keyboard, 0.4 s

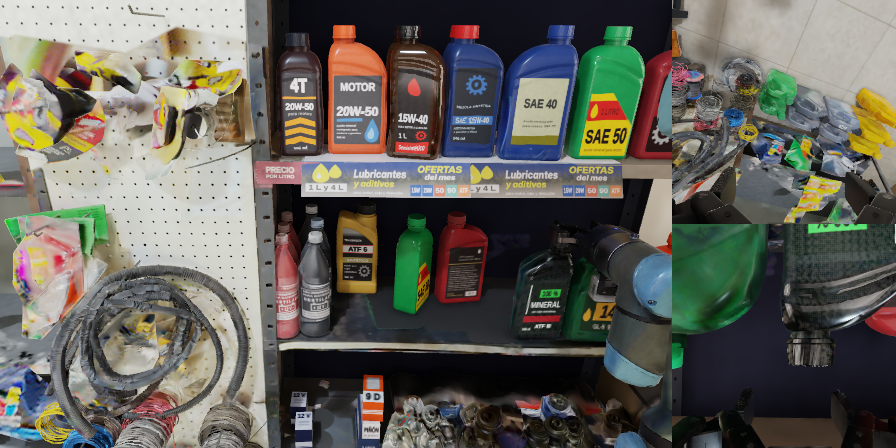R 466 359 840, 7 12 99, -100 0 7, 66. L -587 188 299, -15 88 46, -95 1 -32, 88. Camera 614, 0 39 92, 100 0 0

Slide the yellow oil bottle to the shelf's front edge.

R> a1 r1 e1
